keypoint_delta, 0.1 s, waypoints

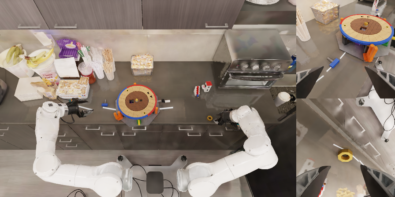R 470 1171 544, -35 87 35, -69 1 -72, 52. L -394 1060 581, 62 61 49, 61 0 -79, 77. Camera 1234, 0 86 51, 100 1 0

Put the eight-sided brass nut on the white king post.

R496509503497499497503499504 L500500499503501498497499505
